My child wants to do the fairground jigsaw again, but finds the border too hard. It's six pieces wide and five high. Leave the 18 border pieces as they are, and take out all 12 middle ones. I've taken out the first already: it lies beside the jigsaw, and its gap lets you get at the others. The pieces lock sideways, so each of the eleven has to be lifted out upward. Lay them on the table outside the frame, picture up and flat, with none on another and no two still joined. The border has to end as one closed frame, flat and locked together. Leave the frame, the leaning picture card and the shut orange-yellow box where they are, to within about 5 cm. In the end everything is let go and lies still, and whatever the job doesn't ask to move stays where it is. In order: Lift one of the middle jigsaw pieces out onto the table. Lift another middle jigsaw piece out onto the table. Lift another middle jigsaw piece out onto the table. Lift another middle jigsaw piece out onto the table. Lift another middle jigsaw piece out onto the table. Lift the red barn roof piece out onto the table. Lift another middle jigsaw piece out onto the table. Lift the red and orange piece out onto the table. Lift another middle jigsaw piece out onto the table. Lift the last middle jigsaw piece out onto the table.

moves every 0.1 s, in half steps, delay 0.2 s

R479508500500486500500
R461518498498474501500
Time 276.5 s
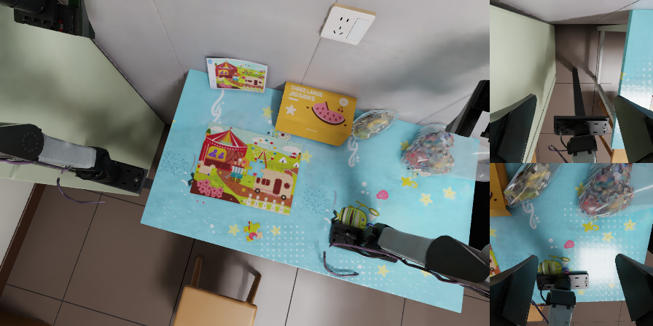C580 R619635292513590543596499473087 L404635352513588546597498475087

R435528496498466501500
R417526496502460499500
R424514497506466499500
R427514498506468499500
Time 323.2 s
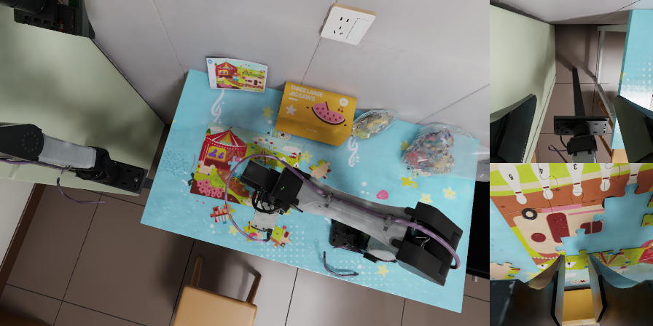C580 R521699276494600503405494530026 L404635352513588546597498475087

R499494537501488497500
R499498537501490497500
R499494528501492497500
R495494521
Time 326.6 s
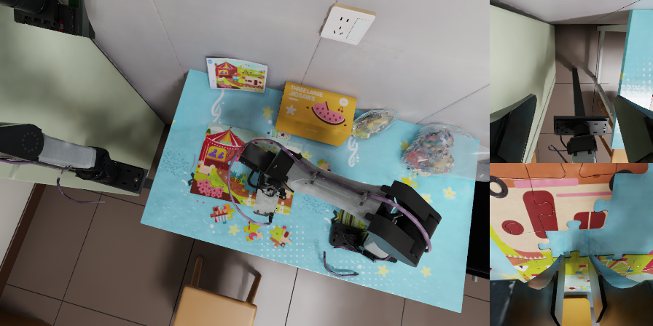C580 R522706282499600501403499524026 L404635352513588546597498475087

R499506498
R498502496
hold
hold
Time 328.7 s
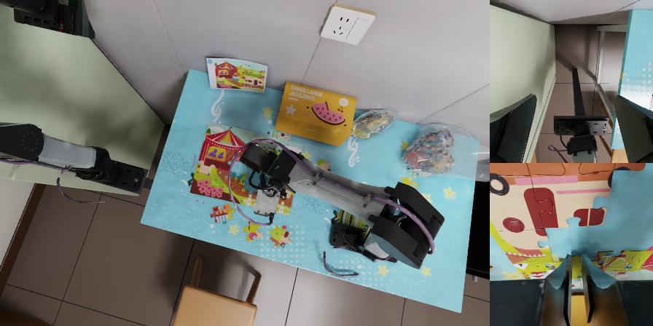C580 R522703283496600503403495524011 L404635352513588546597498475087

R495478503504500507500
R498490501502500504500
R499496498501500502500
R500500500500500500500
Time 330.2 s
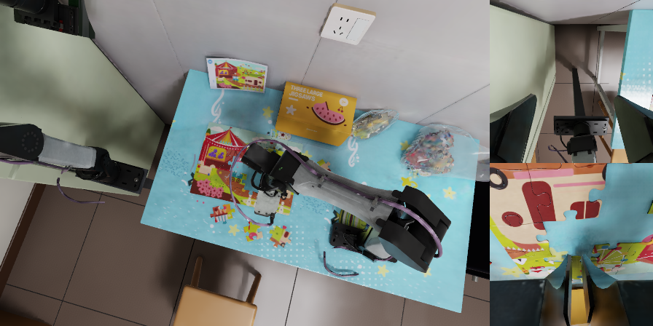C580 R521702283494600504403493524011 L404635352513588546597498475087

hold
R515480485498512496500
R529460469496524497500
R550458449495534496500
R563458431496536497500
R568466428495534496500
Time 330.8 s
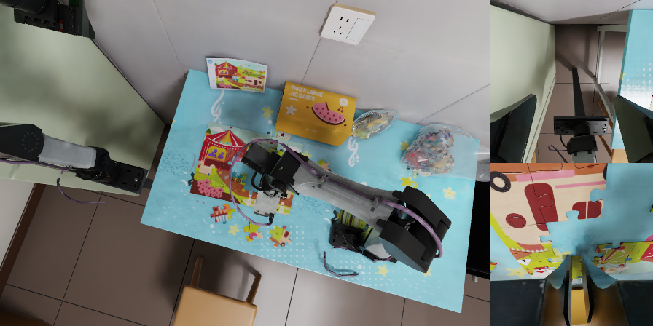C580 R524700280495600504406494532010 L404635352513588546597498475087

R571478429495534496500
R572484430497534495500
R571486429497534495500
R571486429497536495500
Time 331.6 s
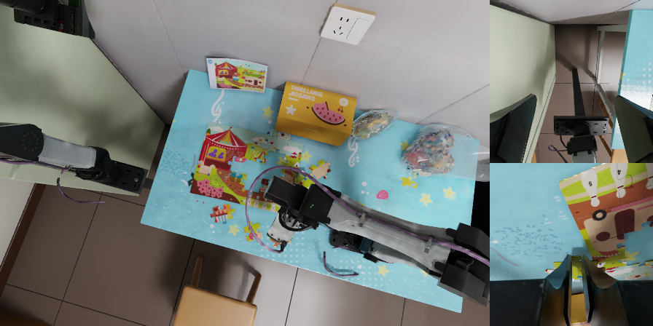C580 R542698259498600501418497558010 L404635352513588546597498475087

R536510470498530496500
R518512483500522500500
R504512491502512504500
R498514496503508505500
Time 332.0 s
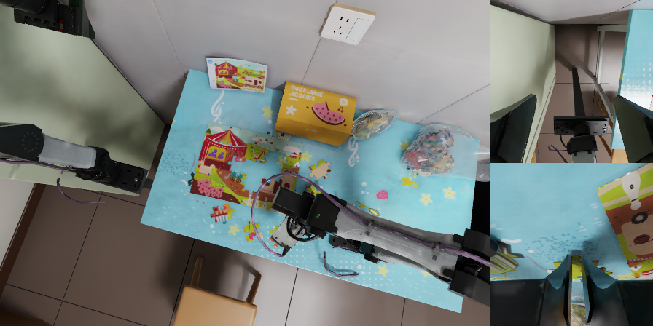C580 R548702255502600499426502568010 L404635352513588546597498475087

R495510498503504505500
R491510500503504505500
R491512500
R495514498
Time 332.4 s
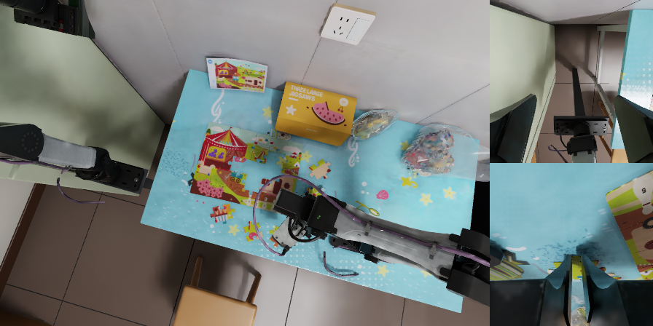C580 R548704255501600500427501569010 L404635352513588546597498475087

R497518499
R497512499
R496506500
R496502500
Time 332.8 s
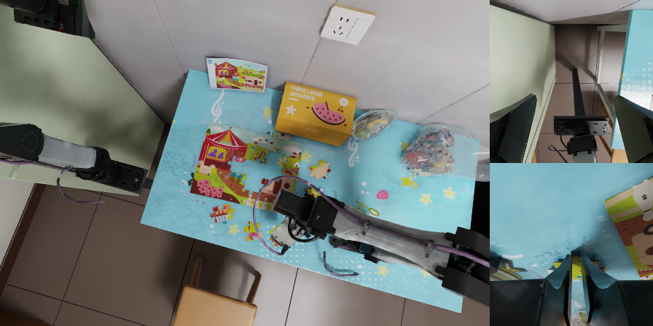C580 R548707255500600500428500569010 L404635352513588546597498475087

hold
hold
hold
hold
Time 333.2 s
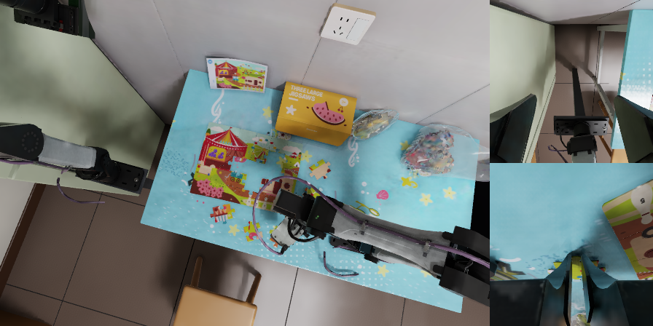C580 R548707255499600500428499569010 L404635352513588546597498475087

R499498498500502500518
R497494499501500502518
R488478504504500512513
R480462506508500520500
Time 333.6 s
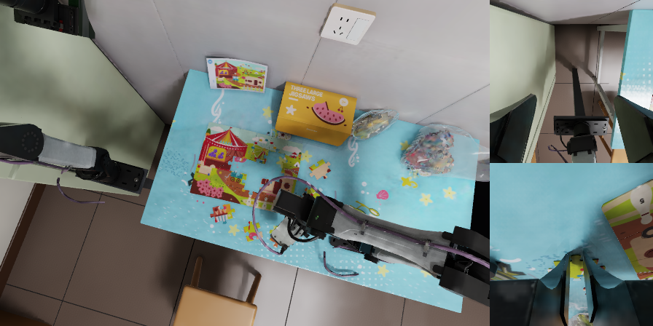C580 R548707255499600500428499570027 L404635352513588546597498475087

R465442516508488519500
R456432523507474512500
R437442535504466503500
R427456545502460499500
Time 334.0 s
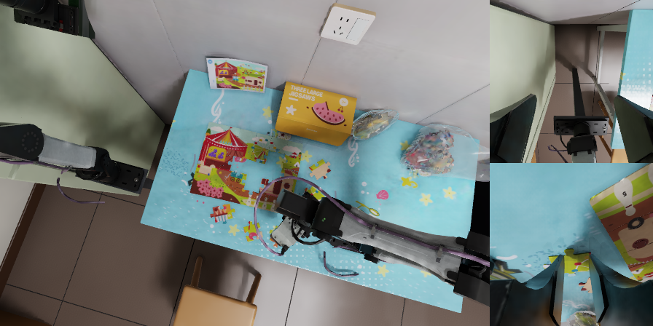C580 R544702256492600503427492568027 L404635352513588546597498475087

R439476539499464494500
R443484541501466493500
R438482546502466495500
R437482547501468497500
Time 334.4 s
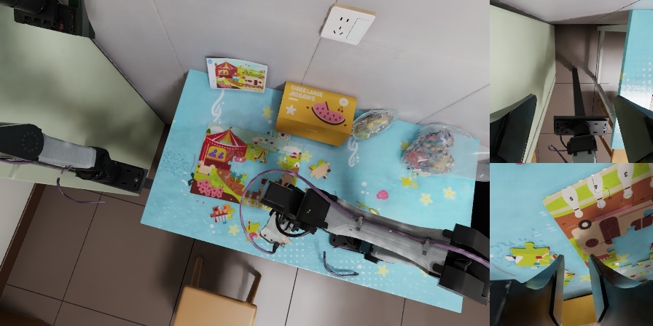C580 R532698263493600503416492553027 L404635352513588546597498475087

R437486547501466497500
R444488543502466495500
R448490539502466495500
R468488528500474496500
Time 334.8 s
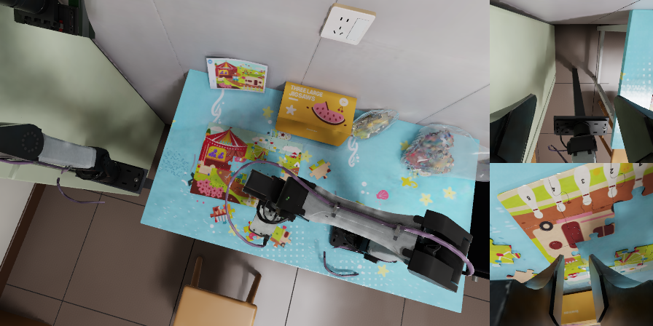C580 R522698269493600503410493542027 L404635352513588546597498475087

R476494524500474496500
R482496521500474496500
R480500522502474495500
R487504518501480497500
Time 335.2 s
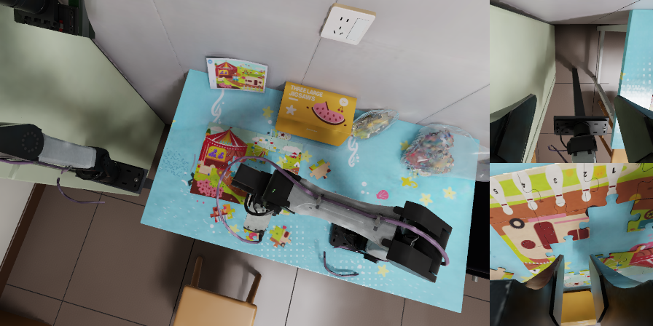C580 R517699272494600503405494531027 L404635352513588546597498475087

R490504515502486499500
R493504513500492500500
R493508513
R493512513
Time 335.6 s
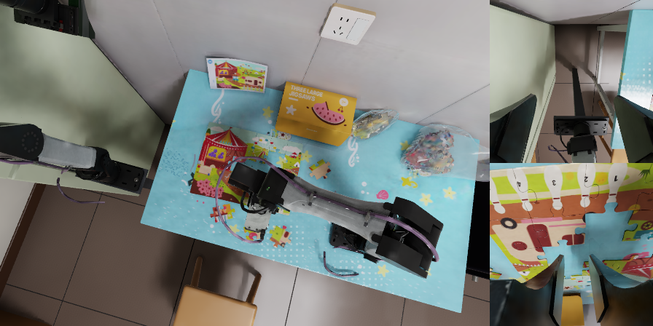C580 R516701272496600502403496525027 L404635352513588546597498475087

R493512513
R495508512
R498506510
R503506510
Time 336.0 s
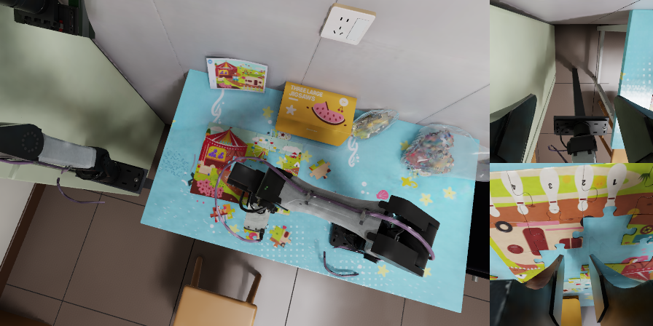C580 R515703273496600502403495524027 L404635352513588546597498475087

R503506510
R502504508
R502502508
R502502508
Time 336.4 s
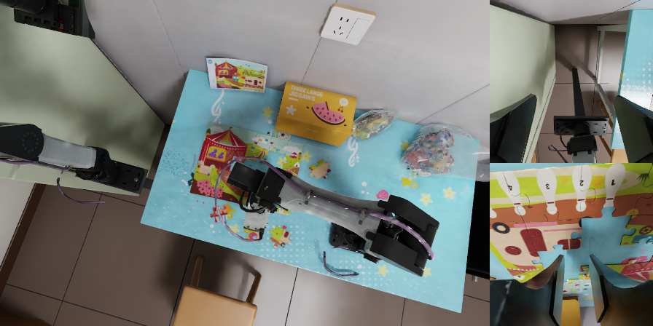C580 R515703273496600502403495524027 L404635352513588546597498475087

R502502508
R502504508
R502502508
R501502506
R501502506
R501502506
R501502506
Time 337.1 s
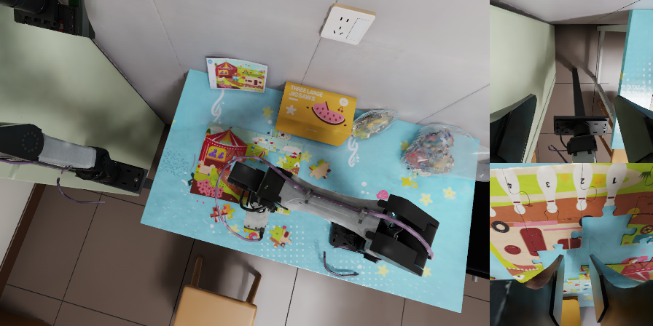C580 R515703273496600502403495524027 L404635352513588546597498475087

R501502506
R501502506
R500502504
hold
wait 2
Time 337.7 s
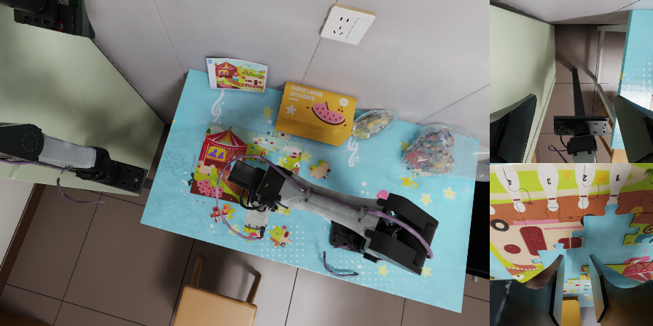C580 R515704274496600502403496523027 L404635352513588546597498475087

R500504500
R503510501499500498500
R506516499497500495500
R510520497496500493500
R510520497496500493500
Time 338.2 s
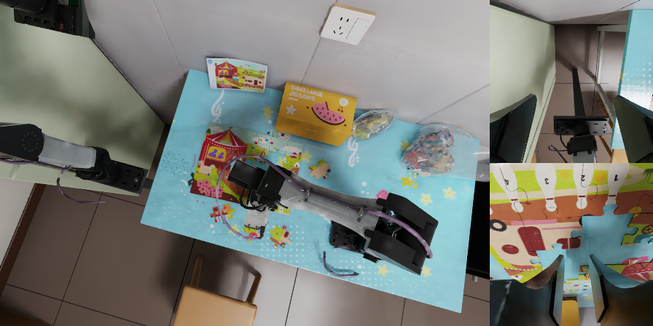C580 R515704274496600502403496523027 L404635352513588546597498475087

R505512497
R505508497
R504506498
R504504498
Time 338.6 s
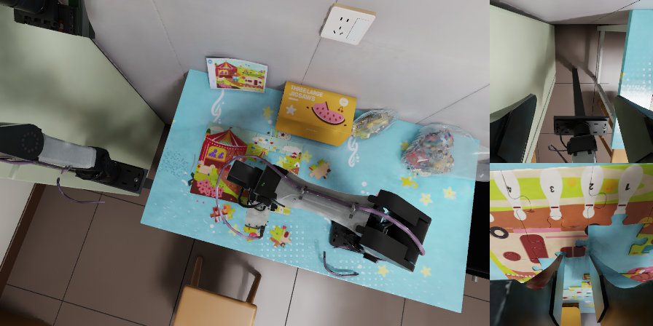C580 R516707274499600501403499523027 L404635352513588546597498475087

R504504498
R505504497
R505504497
R505504497
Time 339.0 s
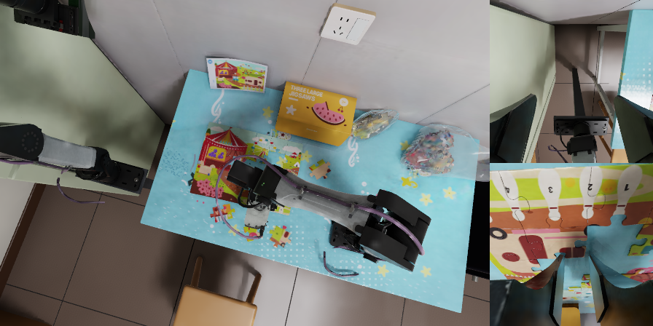C580 R516707274499600501403499523027 L404635352513588546597498475087

R505502497
R505502497
R505502497
R505502497
R505502497
R505502497
R505502497
R504502498
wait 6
R502498499500500500487
R500498500500500500487
R496492502501500502492
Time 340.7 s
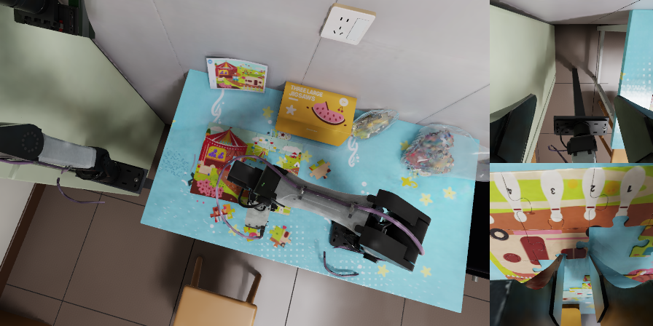C580 R516707274499600501403499523023 L404635352513588546597498475087

R495488503502500504495
R492482502504500507495
R490474503505500509495
R488468504506500511505
R487460505507500512500
R485452506506500515500
R483446507508500519500
R483444507508500519500
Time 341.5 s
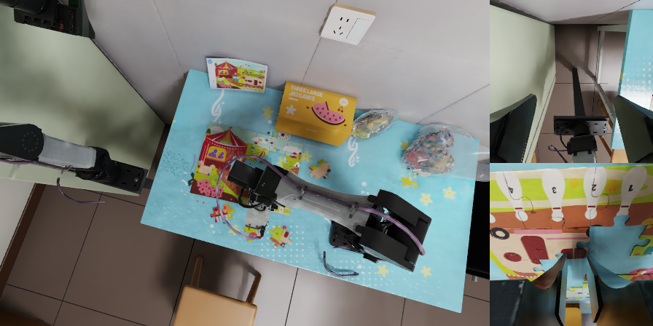C580 R516706274498600501403498523021 L404635352513588546597498475087

R485444506509500518500
R488460504507500512500
R493476504504500507500
R496488500
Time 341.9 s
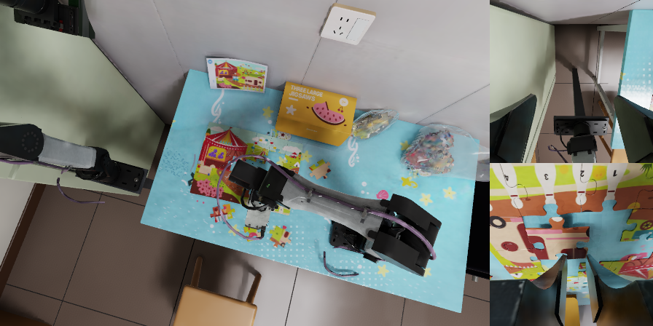C580 R515702274494600504403493523021 L404635352513588546597498475087

R496494500501500502500
R497500499
R496502500500500500500
R496500500
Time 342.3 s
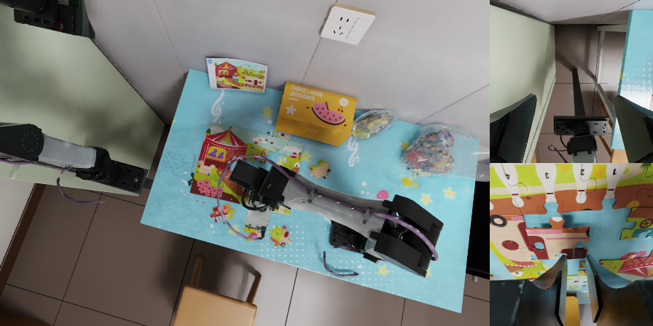C580 R515702274494600503403493523021 L404635352513588546597498475087

R496500500
R494496501
R494494501
R494494501
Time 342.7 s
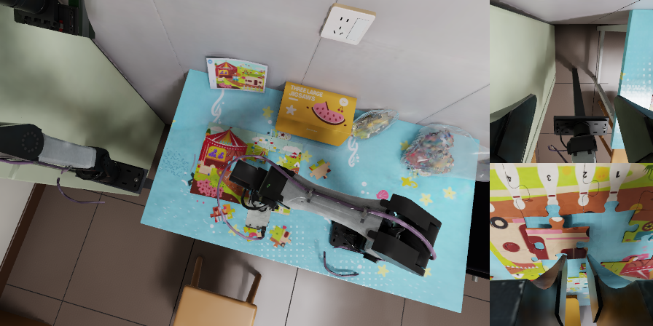C580 R516703274495600503403494523021 L404635352513588546597498475087

R494494501
R494494501
R494494501
R494494501
R494494501
R494494501
R495494503
R495494503
R511476487500506500500
R528456472498512501500
R553456454497518499500
R569456439497518499500
R583474429497518495500
R588490427495518491500
R587496429495520491500
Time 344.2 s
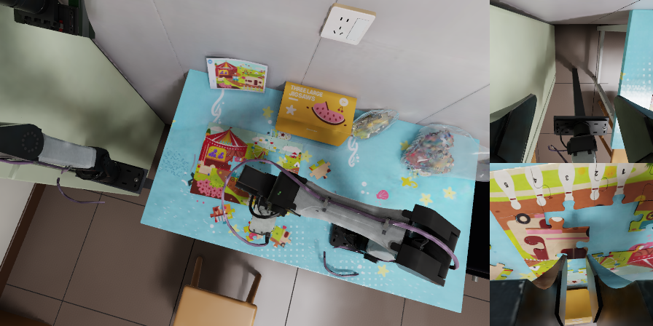C580 R522697268493600503405493529021 L404635352513588546597498475087

R587496429496520493500
R566494449498516496500
R566498449498518496500
R570502448497518495500
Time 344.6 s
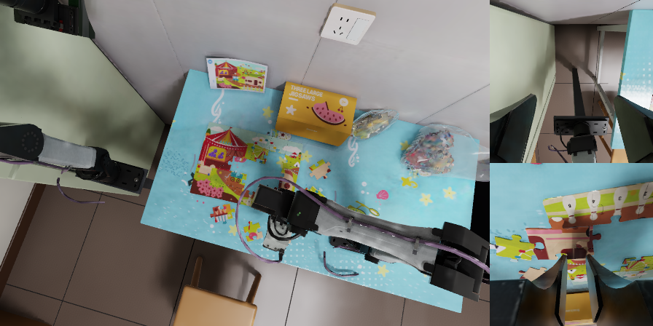C580 R533697258496600502406496535021 L404635352513588546597498475087

R574506443496518493500
R567512451496520493500
R558520460497522495500
R546522471497520495500
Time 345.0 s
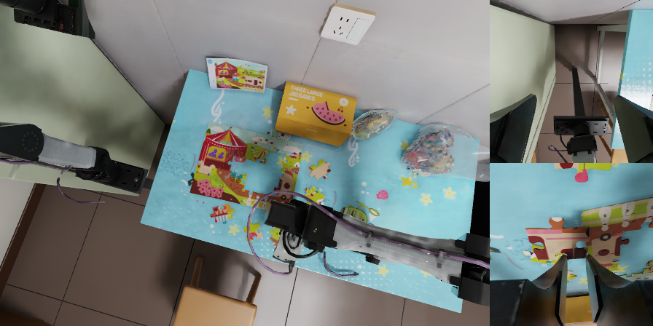C580 R540697251497600501409497541021 L404635352513588546597498475087

R531524481498514496500
R513524491498510501500
R508526494499506503500
R504522495
